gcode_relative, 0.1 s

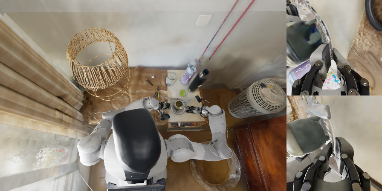R 322 -429 56, 29 74 -61, -21 -57 -79, 3. L 343 -289 51, 4 -78 -62, -4 62 -78, 4. Camera 0 -28 1268, 35 -2 -94, -2 -100 1

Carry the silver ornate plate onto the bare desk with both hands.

T1 G91 G1 X0.2 Y-4.6 Z-5.6 A0.0 B0.0 C0.0 S0.0
T2 G91 G1 X0.1 Y-4.6 Z-5.4 A0.0 B0.0 C0.0 S0.0
